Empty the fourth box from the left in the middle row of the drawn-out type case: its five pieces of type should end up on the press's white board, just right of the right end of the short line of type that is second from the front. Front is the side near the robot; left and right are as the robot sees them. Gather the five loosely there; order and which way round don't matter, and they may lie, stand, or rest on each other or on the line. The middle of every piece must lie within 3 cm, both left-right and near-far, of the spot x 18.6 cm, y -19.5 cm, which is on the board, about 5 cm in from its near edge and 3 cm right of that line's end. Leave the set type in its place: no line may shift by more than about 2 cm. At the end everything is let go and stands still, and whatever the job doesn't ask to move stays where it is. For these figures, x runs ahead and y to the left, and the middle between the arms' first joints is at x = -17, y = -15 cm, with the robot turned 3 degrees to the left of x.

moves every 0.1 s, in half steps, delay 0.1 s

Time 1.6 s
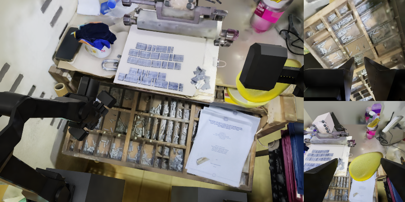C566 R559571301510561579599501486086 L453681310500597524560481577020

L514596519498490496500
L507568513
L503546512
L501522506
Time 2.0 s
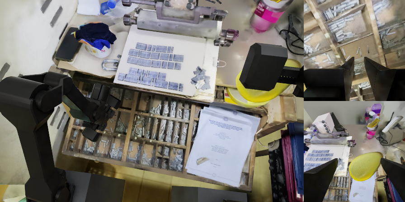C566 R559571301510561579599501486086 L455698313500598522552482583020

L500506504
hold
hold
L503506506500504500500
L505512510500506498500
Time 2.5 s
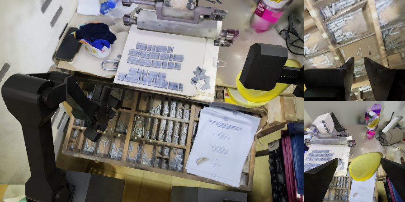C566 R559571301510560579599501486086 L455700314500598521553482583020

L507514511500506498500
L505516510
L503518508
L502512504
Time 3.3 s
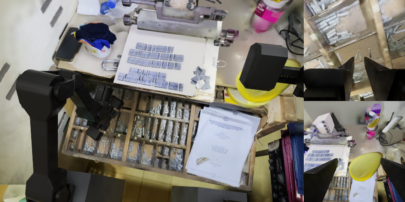C566 R559571301510560579599501486086 L456706316502598521555481581020

L501514506
L501516506
L501516506
L502512504
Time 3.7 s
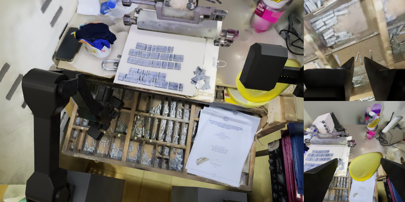C566 R559571301510560579599501486086 L456709317502598521555481581020

L502510504
L500508504
L500506504
L500502502
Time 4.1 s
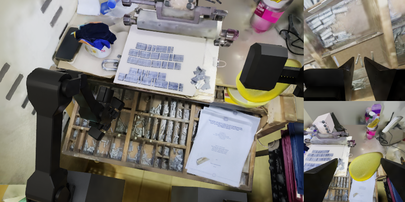C566 R559571301510560579599501486086 L456710317502598521555481581020

L500502502
hold
hold
hold
L500498502
L500496502
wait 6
L500500500500500500481
L500500500500500500481
L500500500500500500493
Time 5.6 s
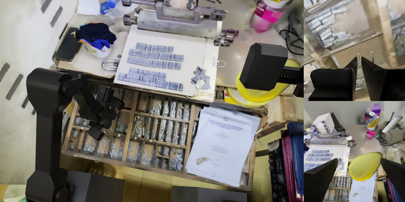C566 R559571301510560579599501486086 L456710317502598521555482581006

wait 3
L500496498
L500492498
L499476494
L499462490
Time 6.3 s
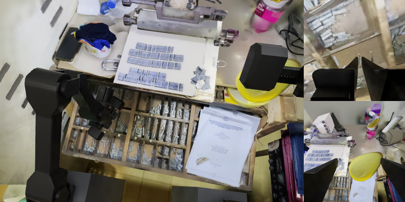C566 R559571301510560579599501486086 L456709317502598521555481581005

L497454488
L497454486
L499472492
L500490496
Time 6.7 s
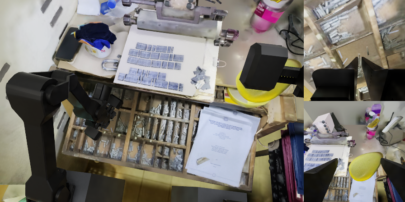C566 R559571301510560579599501486086 L456701315502598521555481581005

hold
hold
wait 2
L500476498
L500452498
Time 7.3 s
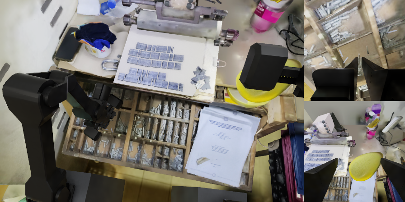C566 R559571301510560579599501486086 L456699315502598521555481581005

L491412493
L485384483496502500496
L470368476490506503496
L457368472484510505496
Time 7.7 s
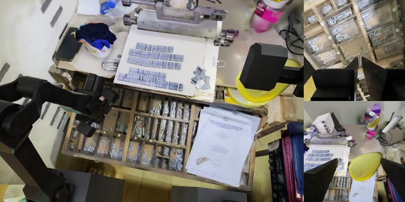C566 R559571301510560579599501486086 L453677313501598519556483581005

L455366472484512505496
L458364474484512505496
L482362475484510505496
L504360478486512503496
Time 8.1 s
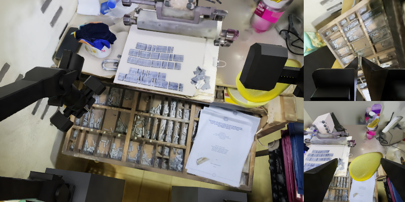C566 R559571301510560579599501486086 L446654309500600509563494578005

L541368488502510496496
L566376494517508487496
L595394502523508484496
L607404507521506484496
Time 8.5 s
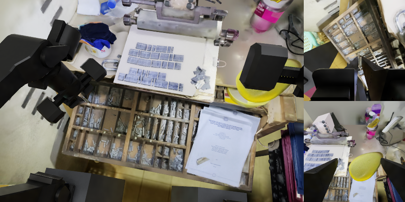C566 R559571301510560579599501486086 L455628307504599512568488573005

L621422512521508484496
L626428517523508484496
L632452521509506491496
L637466526497502494496
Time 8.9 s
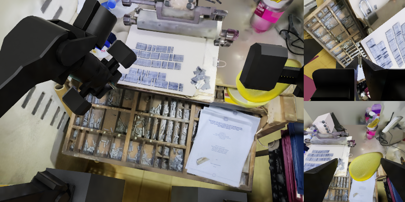C566 R559571301510560579599501486086 L480613310515596525569472566005

L637494530490502497496
L633508533490502499496
L613520531492500499496
L593522526494500499496
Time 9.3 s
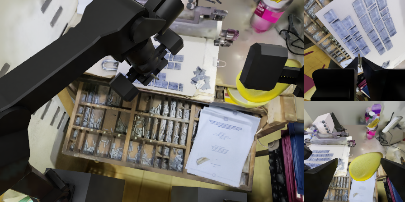C566 R559571301510560579599501486086 L506612316516597520570475567005

L560524519
L535524513
L514516505
L506506501
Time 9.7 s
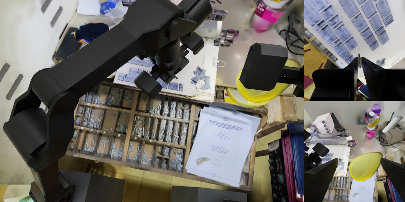C566 R559571301510560579599501486086 L517617320516597518570476567005

hold
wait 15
L502510504
L503522506498500498496
L504524504
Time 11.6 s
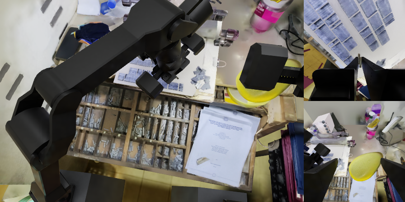C566 R559571301510560579599501486086 L517619320517597518570476567005

L504520506
L502510504
L500506500
hold
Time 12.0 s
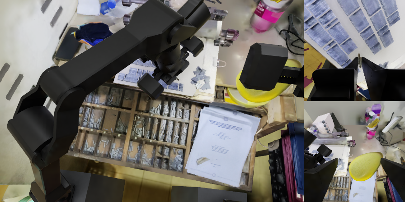C566 R559571301510560579599501486086 L518622321517597517569476568005

hold
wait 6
L502500500500500502514
L500498500500500500510
L490480495500500500508
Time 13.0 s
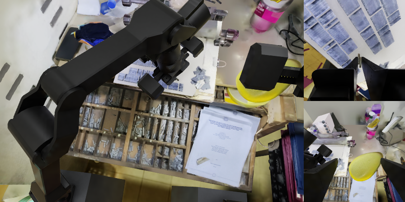C566 R559571301510560579599501486086 L518622321517597517570476568012

L479464490500500500495
L441452485504498502500
L406450480508498501500
L380464478512496501500
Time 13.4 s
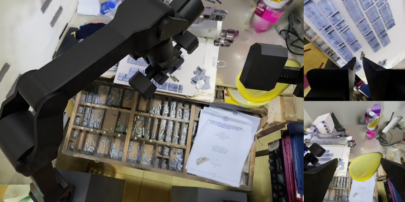C566 R559571301510560579599501486086 L510615318517597518569475568013

L372476479514496503500
L371500473512496503500
L371520469512496503500
L378548462504492506500
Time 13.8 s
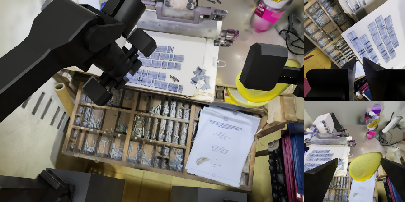C566 R559571301510560579599501486086 L485611313515595527568470567013

L390564461497490508500
L402582458491488509500
L412592457491488509500
L421604463493488509500
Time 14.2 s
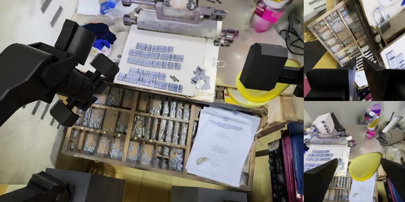C566 R559571301510560579599501486086 L463624305509596526564475573013

L427610470493488509500
L445618489495486506500
L462624505496482502500
L489624533502478496500
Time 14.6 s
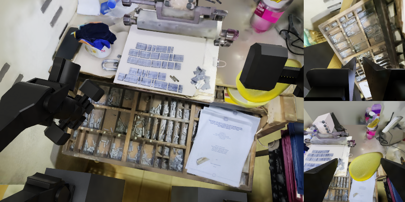C566 R559571301510560579599501486086 L450647300503598522558481579013

L508622549505476492500
L530612566507478489500
L541604577509478489500
L538604569507480491500
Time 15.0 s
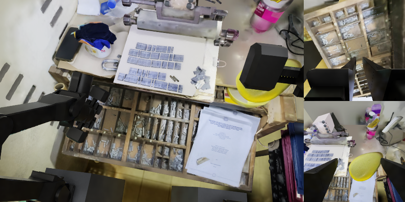C566 R559571301510560579599501486086 L452671310504597525544476586013

L531608560505482492500
L519598538504490496500
L510586523
L503562510
